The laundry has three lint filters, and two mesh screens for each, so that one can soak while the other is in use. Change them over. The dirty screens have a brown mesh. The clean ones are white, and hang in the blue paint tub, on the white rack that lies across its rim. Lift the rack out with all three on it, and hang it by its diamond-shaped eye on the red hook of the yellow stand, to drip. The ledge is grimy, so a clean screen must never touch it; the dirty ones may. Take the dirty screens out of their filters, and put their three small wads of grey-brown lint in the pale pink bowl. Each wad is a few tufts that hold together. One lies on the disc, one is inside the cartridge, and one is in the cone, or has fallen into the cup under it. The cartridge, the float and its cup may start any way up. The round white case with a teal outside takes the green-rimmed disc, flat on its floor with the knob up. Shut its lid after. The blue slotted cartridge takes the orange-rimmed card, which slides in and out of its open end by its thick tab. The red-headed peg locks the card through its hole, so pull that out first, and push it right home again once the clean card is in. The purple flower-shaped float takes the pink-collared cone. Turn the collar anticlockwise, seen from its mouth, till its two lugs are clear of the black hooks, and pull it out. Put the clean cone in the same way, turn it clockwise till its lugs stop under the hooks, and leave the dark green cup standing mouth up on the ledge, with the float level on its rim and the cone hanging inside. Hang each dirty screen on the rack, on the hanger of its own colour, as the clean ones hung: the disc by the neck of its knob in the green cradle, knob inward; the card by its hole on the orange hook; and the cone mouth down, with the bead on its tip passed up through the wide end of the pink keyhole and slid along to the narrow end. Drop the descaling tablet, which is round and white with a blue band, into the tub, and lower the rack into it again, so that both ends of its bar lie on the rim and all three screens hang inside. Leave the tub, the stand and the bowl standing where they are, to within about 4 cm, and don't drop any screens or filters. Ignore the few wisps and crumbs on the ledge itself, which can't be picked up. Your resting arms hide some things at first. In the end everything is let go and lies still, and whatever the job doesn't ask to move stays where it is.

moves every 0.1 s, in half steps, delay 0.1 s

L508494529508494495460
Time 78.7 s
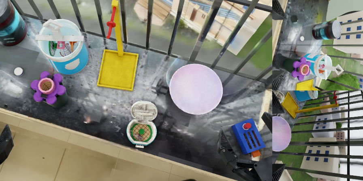C573 R555670286466529590594501535103e598615155 L413672283504560580600501495103e452661170

L516488557515486491460
L522488562517488489460
L528486562517490489461
L529486564519488489478e528506522
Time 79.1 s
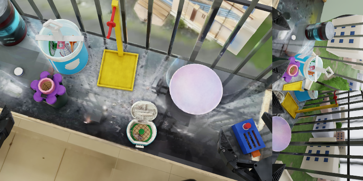C573 R555670286466529590594501535103e598615155 L415671292500553585600496503063e458663176

L534484563519490489487e508502507
L532492552515492493500
L540498553512494495500
L547500549513496493500
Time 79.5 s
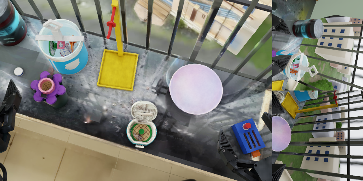C573 R555670286466529590594501535103e598615155 L421667304496541591599490509046e462664178

L549504548508498497500
L551510550506500498500
L553506550508504501500e483502507
L549514550504506504500e465502510
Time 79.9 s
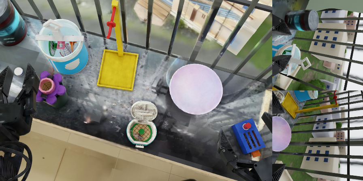C573 R555670286466529590594501535103e598615155 L431667314495535594599487510045e462664179

L543524549497508510500
L541520549499510508500
L526508532502508506500e459500515
L516512523498506506500e447498512
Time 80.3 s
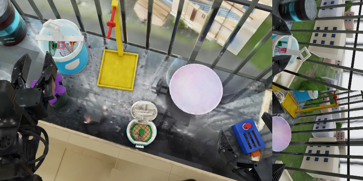C573 R555670286466529590594501535103e598615155 L439671323498534594599491505045e457665182

L512516523495506510500
L516514525497506508500
L515510521498506506500e459496517
L511508517498504504500e455494513
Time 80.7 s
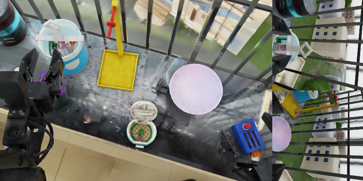C573 R555670286466529590594501535103e598615155 L442674327500536593600496502045e450665185

L505506514498504506500
L507506513
L505504510500502504500
L505506510500502504500e471494508
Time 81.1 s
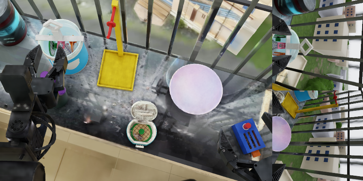C573 R555670286466529590594501535103e598615155 L443675330501538593600498500045e444664187

L507506511500504504500e467492510
L501504508
L502500504
hold
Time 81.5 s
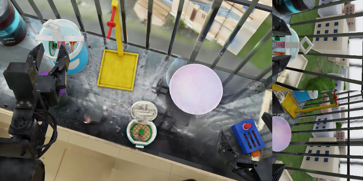C573 R555670286466529590594501535103e598615155 L444676331502538593600500498045e440663189

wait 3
L500510524
L499518542
L501518546
L501510538
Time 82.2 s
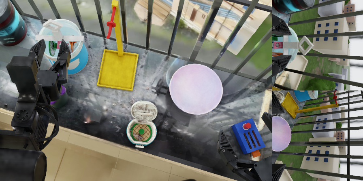C573 R555670286466529590594501535103e598615155 L444679336502538592600500498045e440663192

L502506526e486496525
L500506522e482494521
L497506520
L499506518
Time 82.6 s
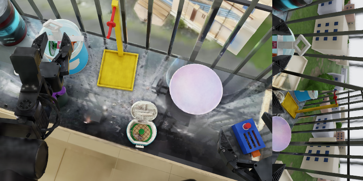C573 R555670286466529590594501535103e598615155 L444681341502538593600500498045e439663197

L501504514
L501504512
L501504512e487496513
L501504514e485494515
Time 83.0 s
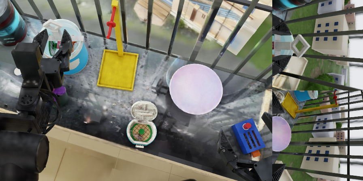C573 R555670286466529590594501535103e598615155 L444682344502538593600500498045e438663200

L499504512
L500502506
hold
hold
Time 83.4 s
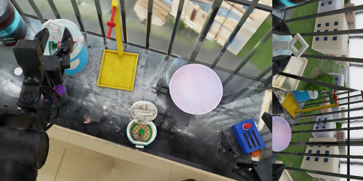C573 R555670286466529590594501535103e598615155 L444682346502538593600500498045e437662201

hold
R500500500500500500460 L500500500498498502460
R500500500500500500460 L500500500498498502460
R500500500500500500460 L504496502502500500464
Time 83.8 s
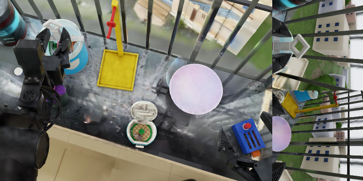C573 R555670286466529590594501535091e598615155 L444683346501539592600501499027e437662201

R500500500500500500460 L500498500502500500483
R500500500500500500461 L500502498500500500483
R500500500500500500471 L500500498498500500483
R500500500500500500484
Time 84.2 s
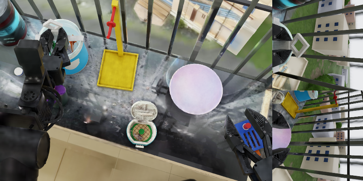C573 R555670286466529590594501535039e598615155 L445683346501538592600501498018e437662201

R500500500500500500494
hold
hold
hold
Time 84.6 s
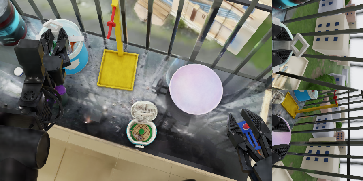C573 R555670286466529590594501535028e599615155 L445683346501539592600501498018e437662202

hold
R486508499499488490500 L500472502
R472516498498474478500 L500446502
R468514500498470476500e585500546 L500420504
R470510502498474478500e584500552 L498416504
R474508500499478484500 L500430504
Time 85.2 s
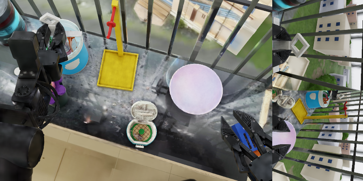C573 R550674286457536583587490549028e608615160 L445673345501540592600501498018e436661204

R476506502499480484500 L500430504
R474512500497476480500 L502428502
R476504502499480484500 L500430504
R476506502501480484500 L502428502
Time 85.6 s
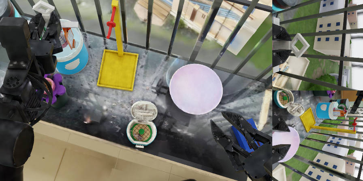C573 R545677285451544575576481562028e617617167 L445661345501540592600501498018e435660210

R472510500499476482500 L504426498e491488537
R474506500499480486500 L504428500e488486533
R474504502499480486500 L514458477504506502490
R472510500497478482500 L530488452502512502490
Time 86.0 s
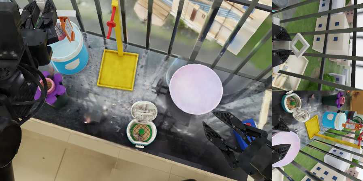C573 R541680285446551567564474572028e623620175 L446648344502539592600501498018e434659215

R474506502499478484500 L534504444500514500490
R472504502501478486500 L534516442498512500490
R472510500499478482500 L538520441498512502490
R472508500499478484500 L540522443498512500490
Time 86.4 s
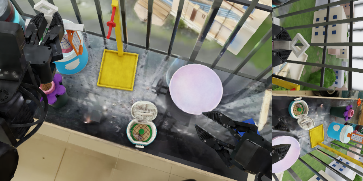C573 R537683284444560557549468581028e628624186 L452647334510538592599501489018e432660207

R470504502499478486500 L542526447498508500490
R472508502499478482500 L544534447498506500490
R472504502501478484500 L548536449498508500490
R470502502501478486500 L555538458496508500490
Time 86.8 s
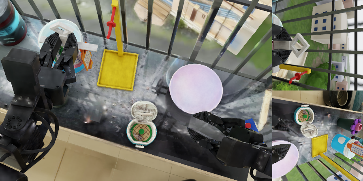C573 R532686284444568548532465588028e632629201 L460651324515537592599501483018e432661197

R472508502499476484500 L565538467498510500490
R472506502499478484500 L564532473498510498490
R473506506501478484500 L566534477496510498490
R472508504499478482500 L569530485498510498490
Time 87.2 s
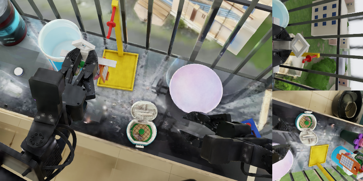C573 R527688283446575538514464592028e632632218 L472657319520538590598501478018e433661190

R475508506501480482500 L569528489500510498490
R470508504501474482500 L539522493
R468514502498470478500e459518601 L514512495
R465514508498468474500e446516608 L502506498
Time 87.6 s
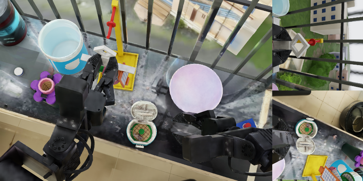C573 R523691282451583527494466594028e628636236 L481660317525537589596500473018e434661189

R457514507500468476500 L502506498
R459514507500468476500 L502506498
R464516505500468474500 L502506498
R463514509500468474500 L500504498
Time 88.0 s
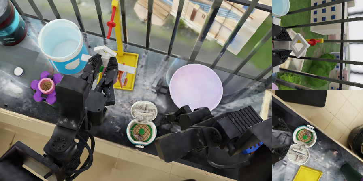C573 R516695281463592515467472590028e616638256 L481660317525537589596500473018e434661189

R463516507500468474500
R463514509500468476500
R466516506500468476500
R469514508500472476500
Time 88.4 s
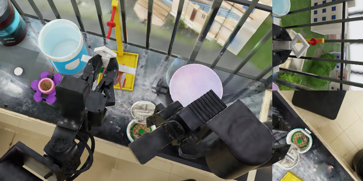C573 R509699281478597506443482581028e602635271 L482661317525538589596500473018e434661189

R471512506499476480500
R475510506499482484500
R488506503501490490500
R490504503501490492500
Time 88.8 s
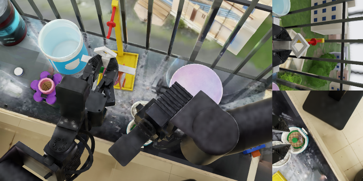C573 R504701282490599502430491571028e591632279 L482661317525538589596500473018e434661188

R492506501499490492500
R490506501499490492500
R490506501499490492500
R488506501499490492500
